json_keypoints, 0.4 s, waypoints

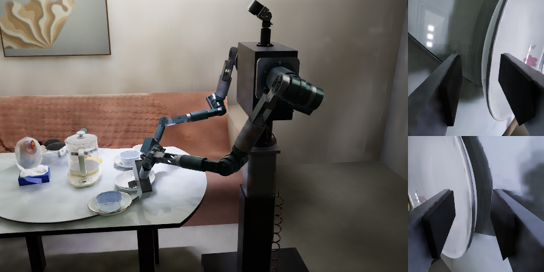R 566 -238 35, 37 57 -73, -37 -63 -68, 30. L 589 -57 31, 21 -65 -73, 20 -70 69, 30. Base. Head -10 55. Camera 465 1513 852, -11 -93 -34, -99 11 0
{"right": {"points": [521.6, -306.2, 122.9, 575.2, -222.0, 51.8, 556.7, -253.3, 18.1]}, "left": {"points": [564.0, 21.1, 118.6, 594.5, -74.8, 48.5, 584.2, -39.5, 14.0]}, "base": [0.0, 0.0, 0.000], "head": [-0.173, 0.958]}

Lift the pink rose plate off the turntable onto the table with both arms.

{"right": {"points": [524.8, -301.2, 118.2, 572.9, -225.9, 37.5, 565.9, -238.8, 23.9]}, "left": {"points": [564.4, 13.6, 115.2, 591.7, -72.5, 35.5, 587.3, -58.7, 21.6]}}
